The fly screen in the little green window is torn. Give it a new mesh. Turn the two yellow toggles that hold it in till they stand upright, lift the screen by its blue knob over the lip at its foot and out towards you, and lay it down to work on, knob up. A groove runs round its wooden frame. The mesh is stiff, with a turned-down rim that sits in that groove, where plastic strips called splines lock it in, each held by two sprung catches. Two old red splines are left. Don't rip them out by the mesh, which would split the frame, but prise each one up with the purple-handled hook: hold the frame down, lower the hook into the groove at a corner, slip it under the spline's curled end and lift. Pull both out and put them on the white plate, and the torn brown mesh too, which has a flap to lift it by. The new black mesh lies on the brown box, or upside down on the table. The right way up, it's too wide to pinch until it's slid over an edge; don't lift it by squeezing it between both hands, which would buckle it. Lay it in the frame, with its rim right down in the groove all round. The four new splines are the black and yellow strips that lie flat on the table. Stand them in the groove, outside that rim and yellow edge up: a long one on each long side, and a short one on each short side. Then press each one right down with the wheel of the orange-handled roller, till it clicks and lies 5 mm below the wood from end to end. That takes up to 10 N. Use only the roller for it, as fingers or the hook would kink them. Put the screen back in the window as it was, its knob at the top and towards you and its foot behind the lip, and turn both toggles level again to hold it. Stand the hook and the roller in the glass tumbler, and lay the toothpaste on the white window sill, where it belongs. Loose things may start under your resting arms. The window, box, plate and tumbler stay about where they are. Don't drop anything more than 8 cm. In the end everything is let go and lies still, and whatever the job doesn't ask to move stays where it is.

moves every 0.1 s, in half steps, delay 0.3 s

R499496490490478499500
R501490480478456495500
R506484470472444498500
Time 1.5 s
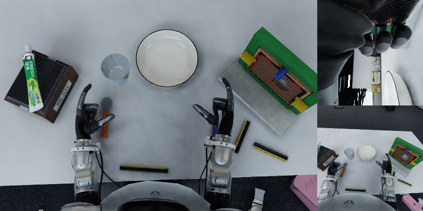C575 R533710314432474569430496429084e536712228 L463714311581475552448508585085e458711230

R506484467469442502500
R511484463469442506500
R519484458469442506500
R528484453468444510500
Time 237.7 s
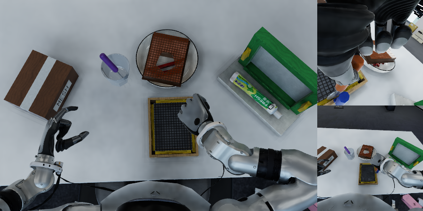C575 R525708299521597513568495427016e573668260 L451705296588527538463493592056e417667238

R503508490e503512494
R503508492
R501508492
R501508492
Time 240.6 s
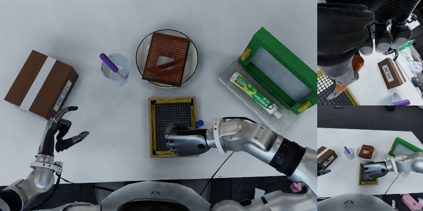C575 R512699286479588542583493555016e574657257 L451705296588527538463493592057e417667238

R507518489486492498490
R501506496494498501490
R498496500
R496494501
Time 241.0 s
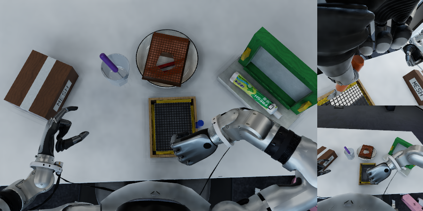C575 R516704280483596523573497568016e572657261 L451705296588527538463493592057e417667238

R496494501
R496494501
R496494499
R496496499
R498496500
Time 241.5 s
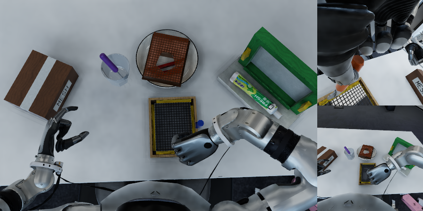C575 R516704281483596522573497568016e572657261 L451705296588527538463493592057e417667238

hold
hold
hold
hold
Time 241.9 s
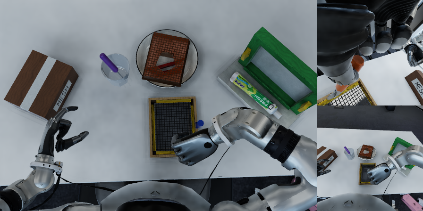C575 R516703280482596522573499568016e572657261 L451705296588527538463493592057e417667238

R500504500
R500506500
R500512500
R500516500
R500522498
R500524498
R496524498
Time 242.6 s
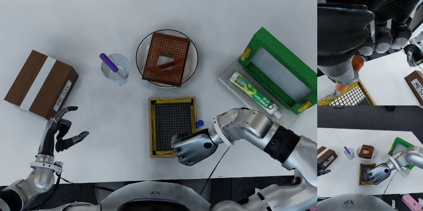C575 R516704280481596521573500568016e572658261 L451705296588527538463493592057e417667238

R494520499
R486516496
R478512497
R474508497
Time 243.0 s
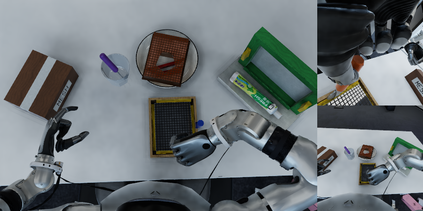C575 R515707280480596521574500567016e572660262 L451705296588527538463493592057e417667238

R474506495
R486506496
R488506496
R490506497
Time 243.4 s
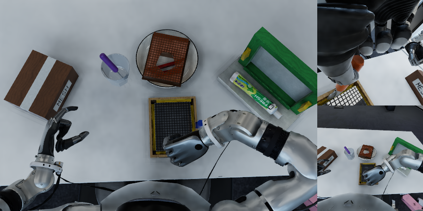C575 R510708280480595522573500568016e570661265 L451705296588527538463493592057e417667238

R488506496
R488508496
R487508494
R489508495
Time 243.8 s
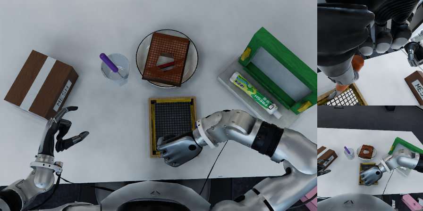C575 R507708280480595522573500568016e569662267 L451705296588527538463493592057e417667238

R495508495
R501508494
R504508497
R504508497
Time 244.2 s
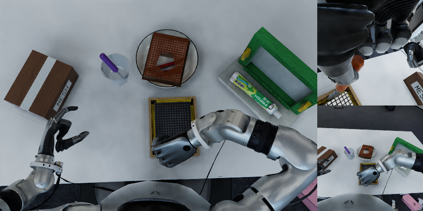C575 R504708280479595522573500568016e567662269 L451705296588527538463493592057e417667238

R506508497
R505508495
R505508495
R506508497
R504506497
R504506497
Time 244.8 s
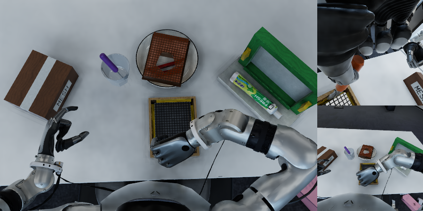C575 R504708280479595522573500568016e567662269 L451705296588527538463493592057e417667238

R504490499
R504476502
R502464514
R496452530
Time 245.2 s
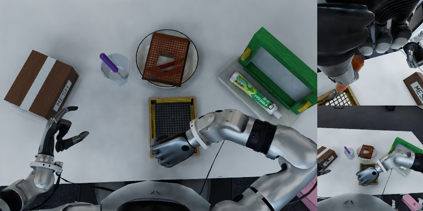C575 R504708280481596522573499568016e567661270 L451705296588527538463493592057e417667238

R495464554
R495478570499504504490
R499490558
R502492565504506501490
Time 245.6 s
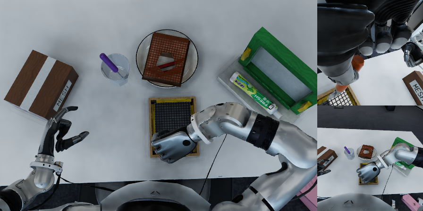C575 R505702284482596520573499568016e565659271 L451705296588527538463493592057e417667238

R501492573504504501490
R500492563506504501490
R504492567506508501490
R502490567504506501490
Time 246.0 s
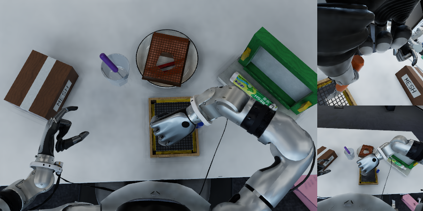C575 R504702294482596520574500567016e561658275 L451705296588527538463493592057e417667238

R500490561504504501490
R505490555504504501490
R502490549506504501490
R500490548506504501490
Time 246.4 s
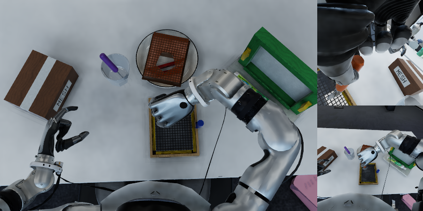C575 R504702304483596521577499564016e555658279 L451705296588527538463493592057e417667238

R501488542506504501490
R501488536506502501490
R503488527506500501490
R501494522506500501490
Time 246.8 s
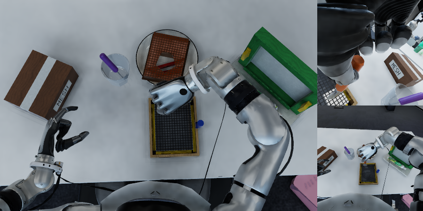C575 R504702311484597520578500562016e550658281 L451705296588527538463493592057e417667238

R500500518506500501490
R498502518506500501490
R500504516
R500504514
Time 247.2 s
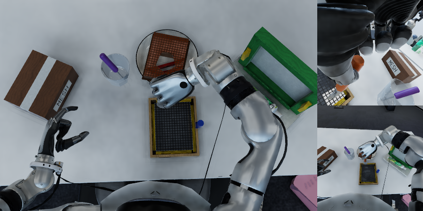C575 R504702314484596521579500562016e548659282 L451705296588527538463493592057e417667238

R501500510
R501496508
R499494506
R499494506
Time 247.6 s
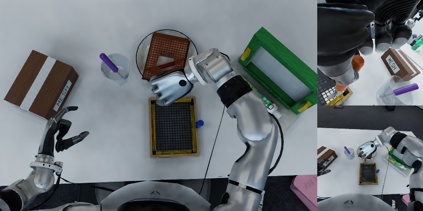C575 R504704316484596521579500561016e546659283 L451705296588527538463493592057e417667238

R499494504
R499494504
R499494504
R499494504
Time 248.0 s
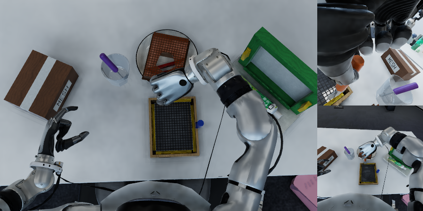C575 R504704316484596521579500561016e546660283 L451705296588527538463493592057e417667238

R500496502
hold
hold
hold
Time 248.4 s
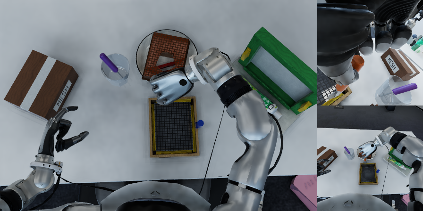C575 R504703316483596522579499562016e546659283 L451705296588527538463493592057e417667238

R500502502
R500504502500498498490
R502508502
R502512502499498496490
R502518500
R502524498
R502526496
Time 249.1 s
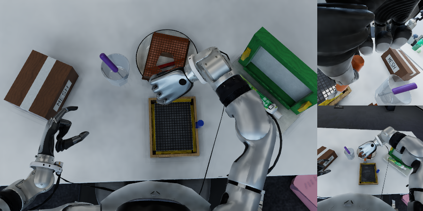C575 R504704317484596523578498563016e545660283 L451705296588527538463493592057e417667238

R504526497e500502500
R512520498e504496499
R525514497
R535514496
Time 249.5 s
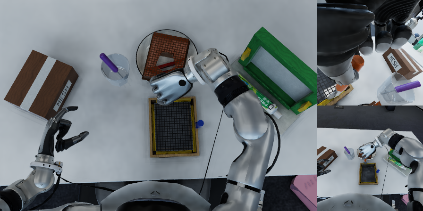C575 R504707316484596523577498564016e545661283 L451705296588527538463493592057e417667238

R537514497
R525514497
R523514497
R523516497
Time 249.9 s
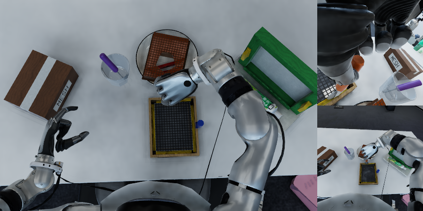C575 R508707317483596523577498563016e547660283 L451705296588527538463493592057e417667238

R525516497
R525516497
R527518497
R527518495
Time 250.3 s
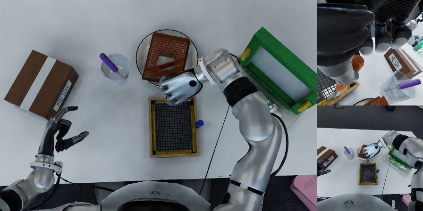C575 R510706316482596523577499564016e548659282 L451705296588527538463493592057e417667238

R521518497
R512514498
R504508497
R504508497
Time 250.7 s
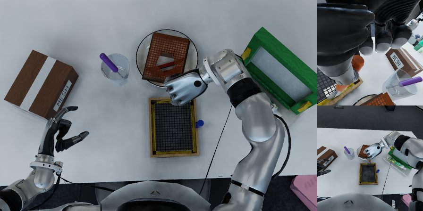C575 R514708317484596523578497563016e549660282 L451705296588527538463493592057e417667238

R504508497
R504508499
R502508498
R502506498
R502506498
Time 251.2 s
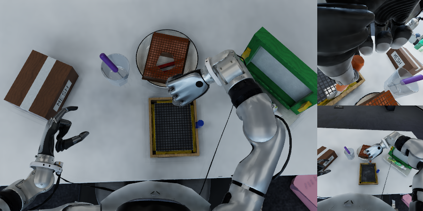C575 R514708316484596523577498563016e550660282 L451705296588527538463493592057e417667238

R502506498
R502490500
R502474502
R492446503
R477420505
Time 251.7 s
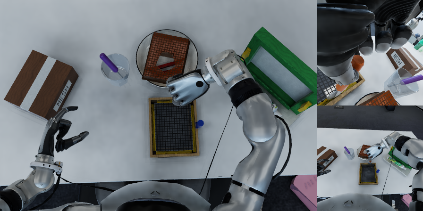C575 R514708316484596523578498563016e549659282 L451705296588527538463493592057e417667238

R445418517517506510490
R416426528532514520490
R390436536538526531490
R380438541540536537490
